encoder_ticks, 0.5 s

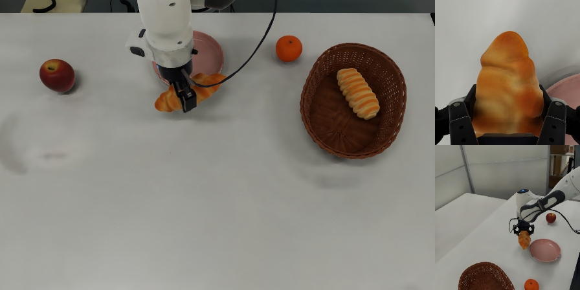R joints 9 8 -7 -123 2 131 58, 562 22 64, 2 2 -100, -85 -53 -3, 66. Camera 997 120 751, -42 0 -91, -6 100 3
2150,2139,1964,649,2073,3541,2713,66

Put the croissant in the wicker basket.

2150,2137,1963,659,2056,3516,2721,26
